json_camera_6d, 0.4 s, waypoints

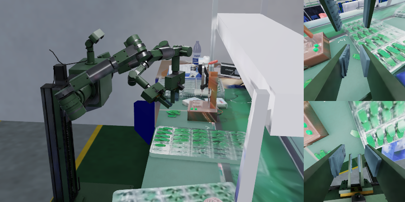R 128 -7 1912, 0 94 34, -54 29 -79, 38. L 97 23 1943, 74 63 -24, -56 37 -74, 19. Camera 824, 0 -94 -34
{"right": {"position": [0.128, -0.007, 1.912], "rotation": [0.841, 0.185, -0.509, -0.541, 0.288, -0.790], "gripper": 0.038}, "left": {"position": [0.097, 0.023, 1.943], "rotation": [0.376, -0.685, -0.624, -0.560, 0.369, -0.742], "gripper": 0.019}}

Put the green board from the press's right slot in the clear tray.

{"right": {"position": [0.138, 0.006, 1.916], "rotation": [0.912, 0.140, -0.386, -0.411, 0.311, -0.857], "gripper": 0.038}, "left": {"position": [0.081, 0.015, 1.959], "rotation": [0.375, -0.685, -0.625, -0.558, 0.372, -0.742], "gripper": 0.034}}
